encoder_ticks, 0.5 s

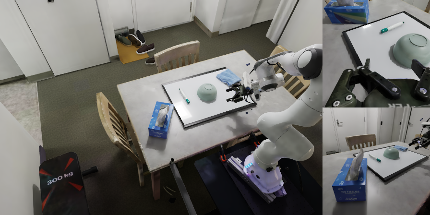R joints -78 19 47 -143 63 132 35, 464 -67 135, 41 72 -55, 85 -52 -4, 88. Camera -252 703 1210, 57 -24 -78, -38 -93 0
1165,2268,2585,426,2769,3554,2447,88

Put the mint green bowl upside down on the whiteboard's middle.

done
